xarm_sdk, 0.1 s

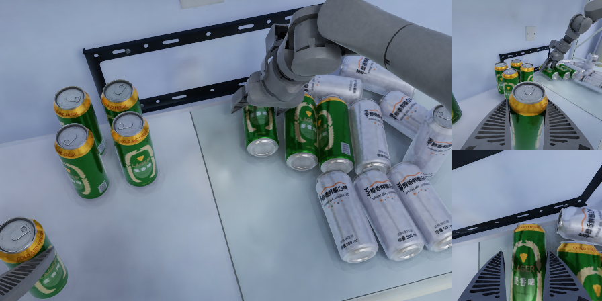R 686 39 42, 36 23 -90, 17 -97 -18, 84. L 283 345 186, 86 -32 -40, -34 -94 2, 70. Camera 24 36 826, 57 6 -82, 10 -100 0
right.set_servo_cartesian([685.7, 38.7, 42.0, -168.9, -22.8, 5.8])
right.set_gripper_position(595)
left.set_servo_cartesian([282.6, 345.3, 186.5, 176.7, -66.2, -16.9])
left.set_gripper_position(498)

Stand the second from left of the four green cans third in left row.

right.set_servo_cartesian([683.1, 38.4, 36.9, -169.2, -22.6, 6.1])
right.set_gripper_position(597)
left.set_servo_cartesian([282.7, 345.3, 186.6, 176.7, -66.2, -16.9])
left.set_gripper_position(210)
